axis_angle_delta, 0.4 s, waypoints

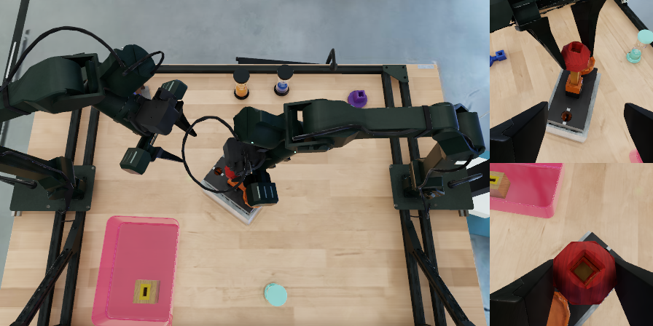R -15 15 235, -9 60 -80, 99 17 1, 38. L 15 113 300, -27 -66 -70, -93 37 0, 55. Camera -226 -8 932, 31 0 -95, 0 -100 -1

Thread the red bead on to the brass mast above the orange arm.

right position: 0.0 0.0 -1.7; rotation: 0.85 -0.11 0.51 0.4; gripper: 0.0
left position: 0.0 0.0 0.0; rotation: -0.99 0.14 -0.09 0.1; gripper: 5.5
